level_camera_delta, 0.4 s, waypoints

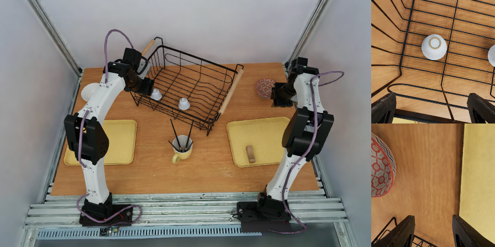R 369 833 571, -14 96 23, 0 23 -97, 37. L -197 780 611, 14 90 41, 96 -3 -26, 69. Camera 951, -2 87 49, 100 2 0

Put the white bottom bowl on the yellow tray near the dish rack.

R513505545511502488499 L514523526494496504501
